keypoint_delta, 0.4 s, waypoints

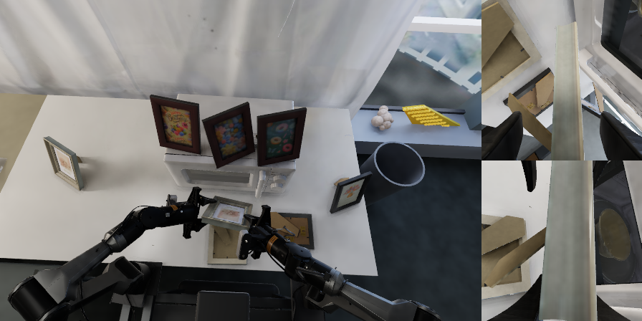R 35 792 170, -52 62 59, 18 -60 78, 21. L -87 812 209, 70 65 28, 22 -58 79, 60. Camera 992, 2 90 43, 100 -2 0

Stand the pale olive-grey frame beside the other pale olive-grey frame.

R500500500503487517496512484 L511511503487532458515463553
